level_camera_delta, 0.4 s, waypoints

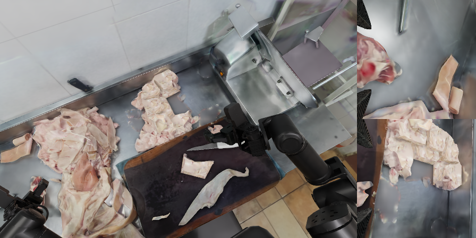R 145 829 315, -40 75 53, 83 5 56, 95. L -618 932 48, -49 79 36, 59 0 81, 95. Camera 964, 0 93 38, 100 0 0

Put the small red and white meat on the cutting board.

R500500500500500500500 L494522504500500500500
